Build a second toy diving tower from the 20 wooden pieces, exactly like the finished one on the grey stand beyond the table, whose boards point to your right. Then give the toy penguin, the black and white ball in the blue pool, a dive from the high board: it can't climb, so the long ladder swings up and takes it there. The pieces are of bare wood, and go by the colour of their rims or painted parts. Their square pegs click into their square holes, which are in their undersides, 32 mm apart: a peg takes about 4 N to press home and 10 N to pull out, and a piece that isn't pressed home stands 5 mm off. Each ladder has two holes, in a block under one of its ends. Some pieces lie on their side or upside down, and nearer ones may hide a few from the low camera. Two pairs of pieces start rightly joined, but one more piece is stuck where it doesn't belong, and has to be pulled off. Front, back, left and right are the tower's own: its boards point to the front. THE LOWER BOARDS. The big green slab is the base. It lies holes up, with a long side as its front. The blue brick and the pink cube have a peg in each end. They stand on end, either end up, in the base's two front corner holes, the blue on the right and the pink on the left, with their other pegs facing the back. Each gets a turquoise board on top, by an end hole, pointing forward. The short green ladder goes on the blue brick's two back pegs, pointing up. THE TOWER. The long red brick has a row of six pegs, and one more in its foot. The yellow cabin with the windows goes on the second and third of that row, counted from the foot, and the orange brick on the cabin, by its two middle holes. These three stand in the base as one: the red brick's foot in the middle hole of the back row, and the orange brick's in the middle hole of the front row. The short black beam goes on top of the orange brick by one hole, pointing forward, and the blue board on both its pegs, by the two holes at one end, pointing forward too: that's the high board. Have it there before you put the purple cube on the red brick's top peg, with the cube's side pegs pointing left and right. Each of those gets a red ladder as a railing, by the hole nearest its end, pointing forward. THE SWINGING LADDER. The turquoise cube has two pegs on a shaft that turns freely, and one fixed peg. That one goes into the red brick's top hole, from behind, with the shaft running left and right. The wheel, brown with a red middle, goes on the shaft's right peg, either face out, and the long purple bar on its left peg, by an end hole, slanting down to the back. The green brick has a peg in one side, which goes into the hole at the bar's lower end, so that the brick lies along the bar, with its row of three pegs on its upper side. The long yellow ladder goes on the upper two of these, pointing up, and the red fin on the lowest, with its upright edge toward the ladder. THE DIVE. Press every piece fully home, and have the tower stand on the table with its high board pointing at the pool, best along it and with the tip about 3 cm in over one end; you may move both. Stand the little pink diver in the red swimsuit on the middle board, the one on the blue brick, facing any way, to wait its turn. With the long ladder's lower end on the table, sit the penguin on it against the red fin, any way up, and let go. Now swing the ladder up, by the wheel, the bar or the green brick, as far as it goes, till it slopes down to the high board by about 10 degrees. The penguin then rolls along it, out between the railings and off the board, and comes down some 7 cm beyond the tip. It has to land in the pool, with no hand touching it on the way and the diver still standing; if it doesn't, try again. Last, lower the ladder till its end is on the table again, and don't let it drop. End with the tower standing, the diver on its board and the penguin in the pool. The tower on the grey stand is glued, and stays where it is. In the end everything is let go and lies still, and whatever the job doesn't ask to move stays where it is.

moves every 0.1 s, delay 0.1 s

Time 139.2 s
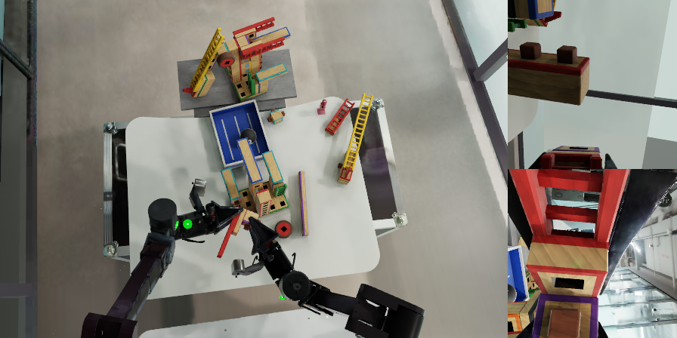C573 R500745292449498586517402508031 L496745296594521528519402509031

R483497490501490500490 L511500484498513496490
R482497489501490499490 L509501483496511494490
R489499493501493499490 L504500490498505495490
R495501497500497498490 L500499497499501497490
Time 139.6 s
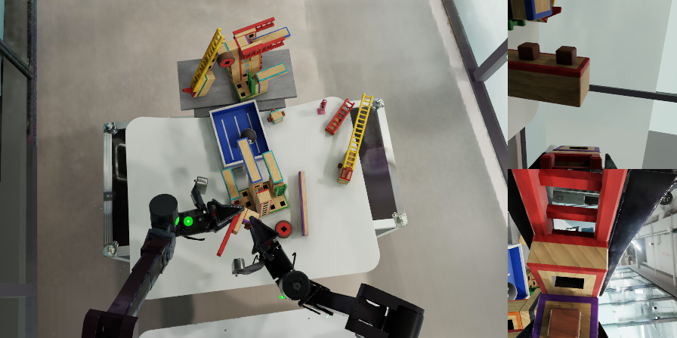C573 R500746292449499586516402509031 L497745297595519526517402509031

R498501499500499498490 L498499500500499499490
R501503500500501498490 L497499503501498500490
R500502500 L498499502501499499490
R499501499500500499490 L499499501
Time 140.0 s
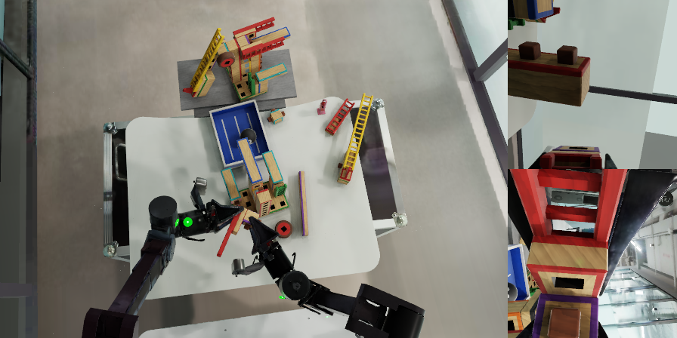C573 R500746292449499586516402509031 L497745297595519526517402510031

hold
hold
hold
hold
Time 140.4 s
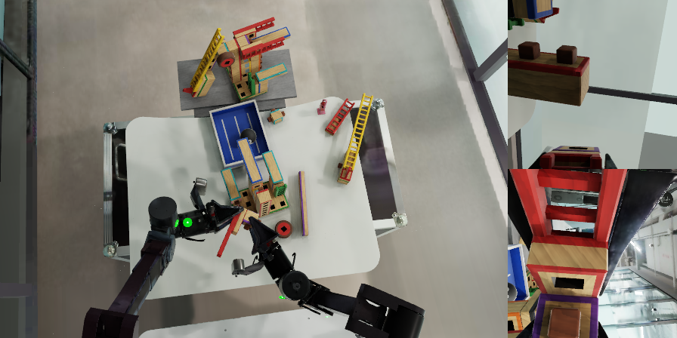C573 R500746292449499586516402509031 L496745296595518526516402509031

hold
hold
hold
hold
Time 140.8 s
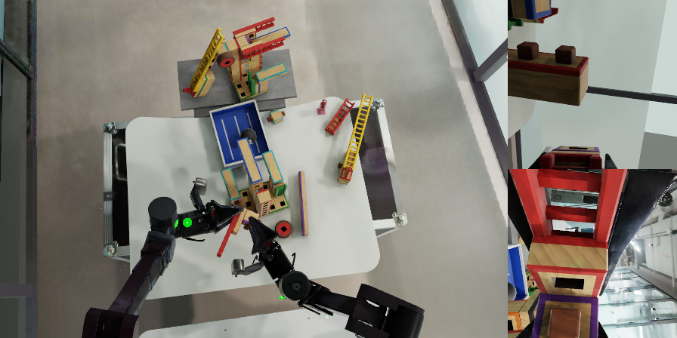C573 R500746292449499586515402508031 L496745296595518526516402509031

R499501500500500499523
R499502500500500499523
R500501500500500500517
R503499502
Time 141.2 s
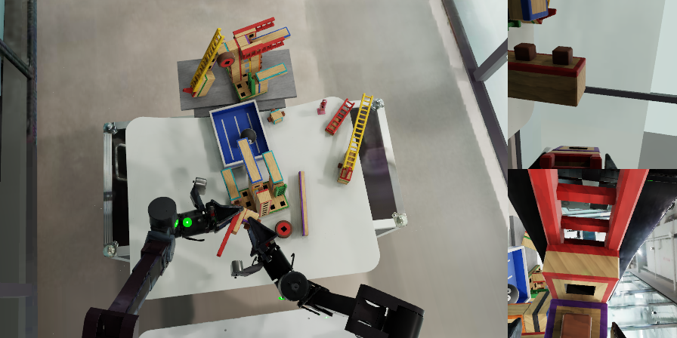C573 R499747291448500585514401509052 L496745297595517527516402508031

R503498502
R503498502
R502498502
R505498496
